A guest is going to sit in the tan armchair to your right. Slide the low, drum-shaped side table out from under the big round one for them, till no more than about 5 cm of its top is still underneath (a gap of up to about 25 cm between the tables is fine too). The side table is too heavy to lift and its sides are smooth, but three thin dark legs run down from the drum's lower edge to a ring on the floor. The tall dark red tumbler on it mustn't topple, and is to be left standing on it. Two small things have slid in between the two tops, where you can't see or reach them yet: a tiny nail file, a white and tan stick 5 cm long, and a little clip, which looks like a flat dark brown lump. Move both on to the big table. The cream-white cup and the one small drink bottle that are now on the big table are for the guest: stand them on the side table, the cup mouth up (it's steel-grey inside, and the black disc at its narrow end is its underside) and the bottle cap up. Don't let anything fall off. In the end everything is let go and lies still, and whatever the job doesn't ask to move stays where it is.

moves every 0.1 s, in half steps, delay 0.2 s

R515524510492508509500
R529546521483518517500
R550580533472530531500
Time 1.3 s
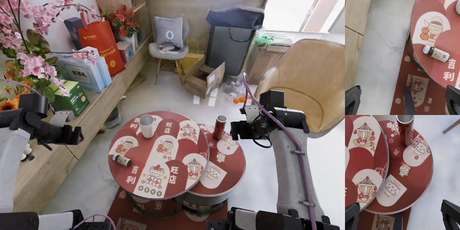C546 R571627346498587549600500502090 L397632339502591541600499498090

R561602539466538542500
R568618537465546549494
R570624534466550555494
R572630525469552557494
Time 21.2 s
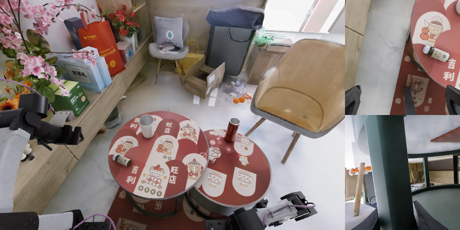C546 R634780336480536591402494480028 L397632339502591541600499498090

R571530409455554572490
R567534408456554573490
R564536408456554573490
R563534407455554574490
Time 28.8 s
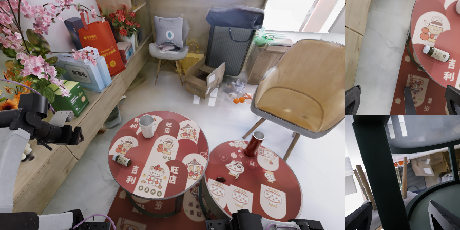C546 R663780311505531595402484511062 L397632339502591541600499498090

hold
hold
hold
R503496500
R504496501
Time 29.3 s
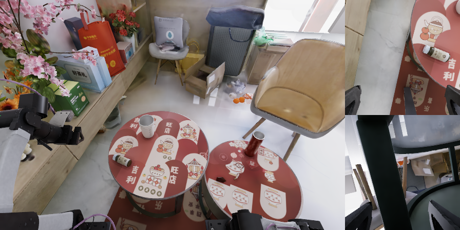C546 R663781311506531595402484511062 L397632339502591541600499498090

R504496501
R504496501
R504496498
R504496498
R503496500
hold
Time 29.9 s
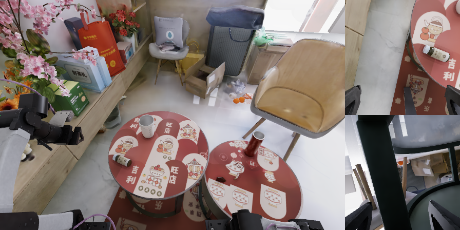C546 R663780311506531595402485511062 L397632339502591541600499498090

hold
hold
hold
R496504476494504495500
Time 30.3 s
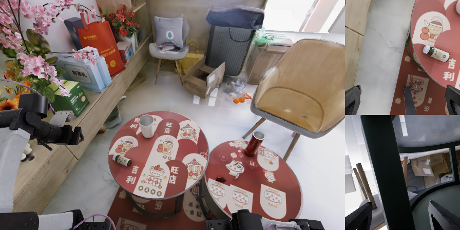C546 R664780311506531595402485511062 L397632339502591541600499498090

R492508452488508490500
R498504429480512484500
R511500414475514477500
R536478411473514473500
R553460412473512473500
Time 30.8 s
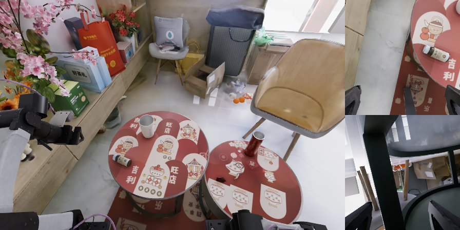C546 R661780302511538592402487517062 L397632339502591541600499498090

R573432413472512475500
R585412411471512479500
R582394415470510483500
R577384418470510489500
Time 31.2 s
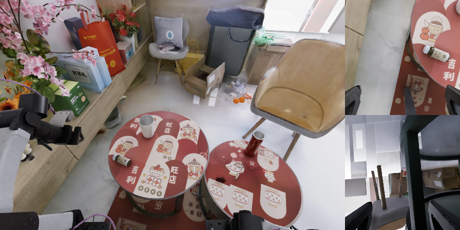C546 R670770289522547585403501525062 L397632339502591541600499498090

R554374430469508493500
R535372441470506499500
R513368464468500502500
R505364481465496502500
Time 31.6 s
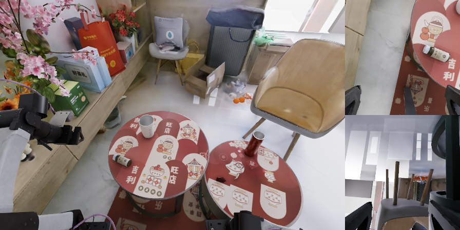C546 R683747277531557576405514528062 L397632339502591541600499498090

R483366512463490504500
R468370536463486504500
R446386570467478506500
R434402585467472506500
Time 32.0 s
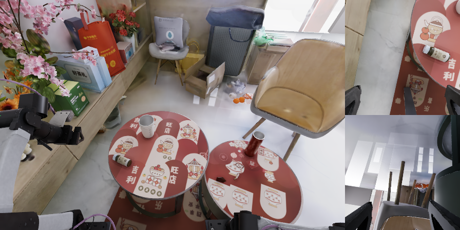C546 R684722276531569566405521523062 L397632339502591541600499498090

R418422595468470508500
R408434598468468508500
R397448599468464508496
R392456598469462506500
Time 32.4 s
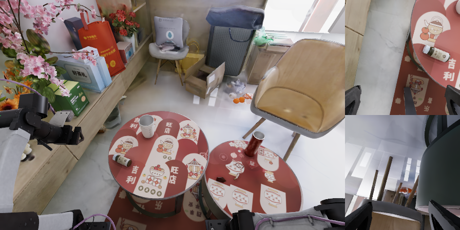C546 R673704293520578559403523503062 L397632339502591541600499498090

R383468593471460505500
R377476591471460505500
R370484585472458503500
R367490578472456500500
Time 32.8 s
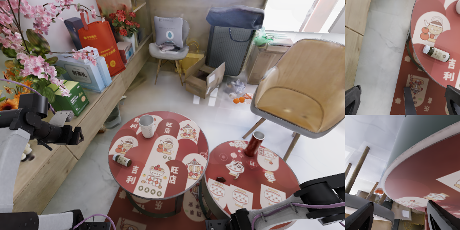C546 R655695312506585552405521477059 L397632339502591541600499498090

R361498567472454500500
R360502559471452497500
R356508548470450496500
R352512540471448495500
